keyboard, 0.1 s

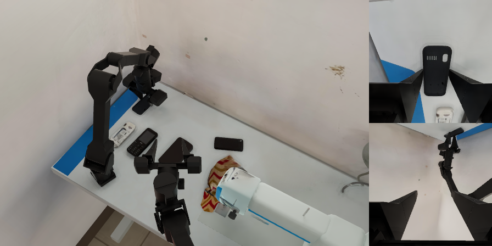R -41 880 544, 2 -1 100, -100 6 2, 73. L -151 1119 892, 1 100 0, 79 -1 -61, 49. Camera 1133, 0 82 57, 100 0 0

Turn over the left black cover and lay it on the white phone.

R> x1 L> x4
